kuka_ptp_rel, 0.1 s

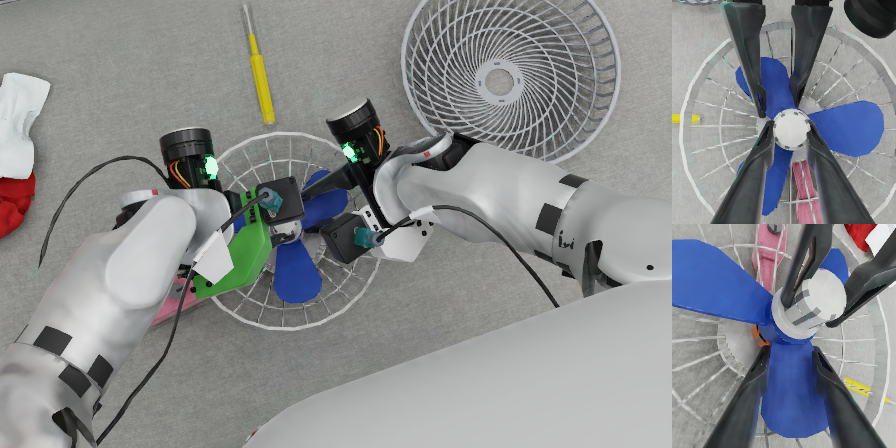R joints -62 -15 84 44 4 27 -21, 318 11 75, 16 78 -61, 86 19 47, 27. L joints -73 27 -88 27 -44 -44 13, 309 36 109, 1 -63 -78, -99 9 -8, 21. Camera 159 37 797, 19 -6 -98, -32 -95 0

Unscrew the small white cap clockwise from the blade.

R: GRIP(0.0)
L: PTP_REL {A1 -0.66, A2 -0.26, A3 -1.41, A4 -0.02, A5 -0.42, A6 0.33, A7 -0.66}
L: GRIP(41.2)
